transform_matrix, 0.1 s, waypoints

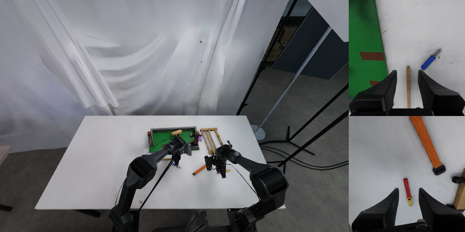R 258 -226 70, 1 -10 -100, 100 3 1, 33. L 348 39 67, 15 9 -99, -99 1 -15, 36. Camera -99 50 967, 66 -1 -75, -2 -100 -1
right matrix: -0.032 0.999 0.013 0.258 0.995 0.034 -0.098 -0.226 -0.098 0.010 -0.995 0.070; gripper: 0.033
left matrix: 0.007 -0.989 0.148 0.348 -0.996 0.006 0.087 0.039 -0.087 -0.148 -0.985 0.067; gripper: 0.036

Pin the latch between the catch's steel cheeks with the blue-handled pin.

right matrix: -0.116 0.993 0.018 0.255 0.978 0.118 -0.174 -0.231 -0.175 -0.003 -0.985 0.057; gripper: 0.034
left matrix: -0.263 -0.965 0.018 0.334 -0.965 0.263 -0.009 0.051 0.004 -0.020 -1.000 0.059
